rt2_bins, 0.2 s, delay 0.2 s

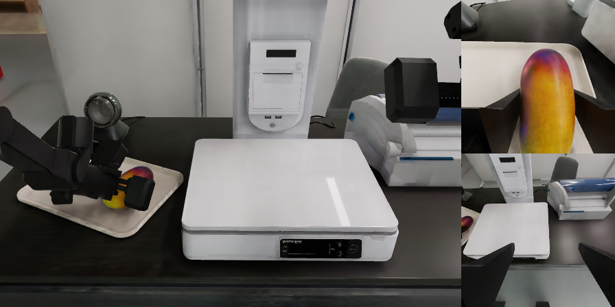R 350 -248 321, 76 2 -65, 0 -100 -2, 86. L 584 223 32, 71 -28 -65, -38 -93 -1, 54. Camera -49 -2 506, 85 1 -52, 1 -100 0

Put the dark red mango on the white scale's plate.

0 128 128 128 128 128 128 0 128 128 141 128 128 128 116
